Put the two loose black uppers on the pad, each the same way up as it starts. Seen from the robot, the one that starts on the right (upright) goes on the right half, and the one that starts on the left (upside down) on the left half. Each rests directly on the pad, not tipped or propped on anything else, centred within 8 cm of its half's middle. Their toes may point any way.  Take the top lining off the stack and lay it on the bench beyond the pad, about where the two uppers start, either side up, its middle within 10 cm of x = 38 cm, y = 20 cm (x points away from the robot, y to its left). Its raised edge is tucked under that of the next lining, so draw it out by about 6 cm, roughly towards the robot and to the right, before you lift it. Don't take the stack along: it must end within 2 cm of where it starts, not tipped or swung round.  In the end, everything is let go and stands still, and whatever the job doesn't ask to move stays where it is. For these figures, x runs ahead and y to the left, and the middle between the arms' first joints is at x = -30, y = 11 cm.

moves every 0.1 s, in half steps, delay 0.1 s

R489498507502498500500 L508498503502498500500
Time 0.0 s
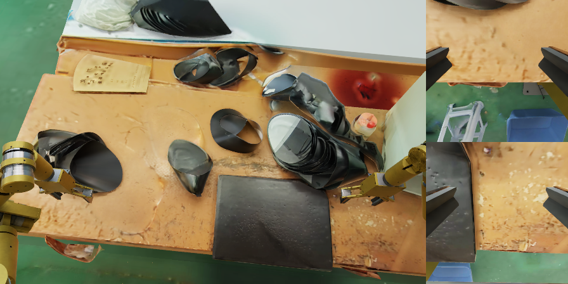C562 R623770331500600503600500492091e653720290 L386771334500600501599500490092e346724311

R473500511504494502500 L516496502502496500500
R445494528508488503485e489486513 L535490510504492500489e504472520
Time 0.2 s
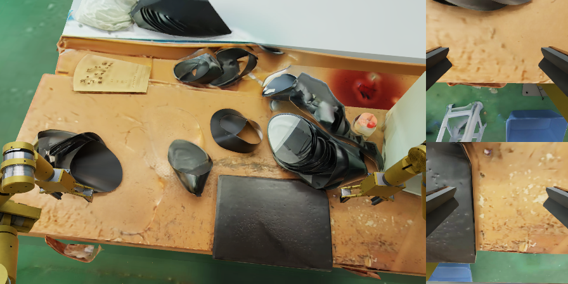C562 R621770332500600504600500494091e652719291 L387771335500600502600500492092e346723312

R424488540513484505485e480480520 L550486517506486501489e511462527
R403480554519478504474 L563480528512480503481
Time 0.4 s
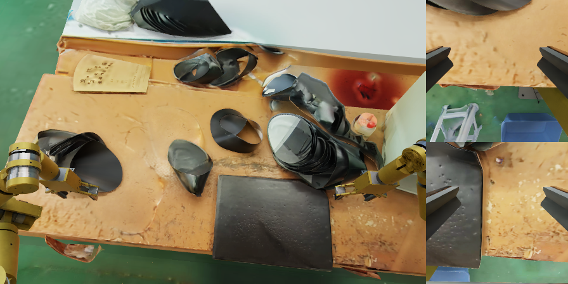C562 R614769337498600510600502499076e649718293 L392769337499600505600501498082e349721315

R384480564521476506484 L586476533514480503488
R376480569521474508476 L602476536516480500483
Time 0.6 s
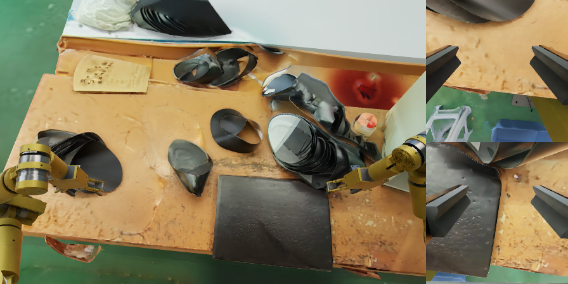C562 R603766344496598517600503508060e644717296 L400767340497599510600502507071e356718320

R377482571521474508486e445492528 L608478537516478500489e587458547
R383486576521474506480e446492524 L608486535514478503485e589452541
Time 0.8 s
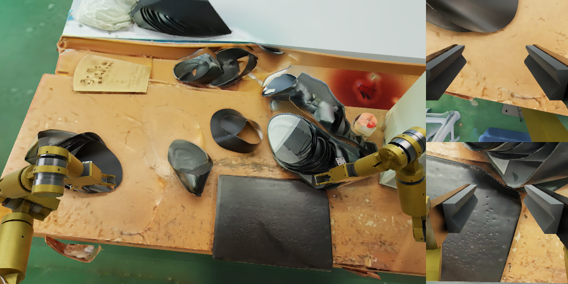C562 R590764352491596525598505518045e638717299 L412765344496599516599501517060e365714325

R392488580521474506489 L600488538515478505491
R394496585519476506486 L606492535514480503489
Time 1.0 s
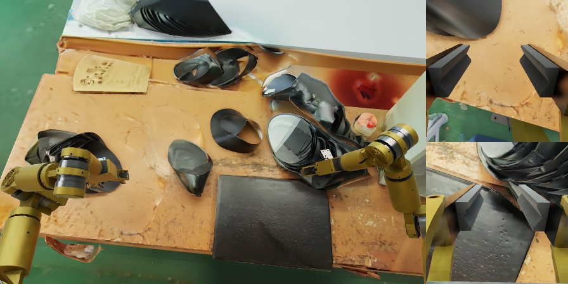C562 R579762362486594532596504528034e633716301 L421763349493597522596501527052e375711328

R401502593519476506493 L610498535514480503494
R412508600519476506495 L608504533512480503492
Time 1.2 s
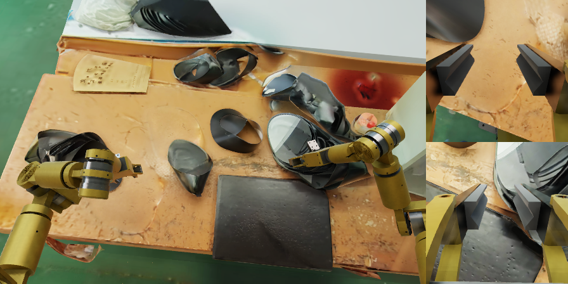C562 R570762373481590538593503537027e628717302 L433763354490596527594500535047e386708330

R420514605519478506500 L606508531512480503495e600470500
R428524604515480505500 L604512529512482501495e598472492
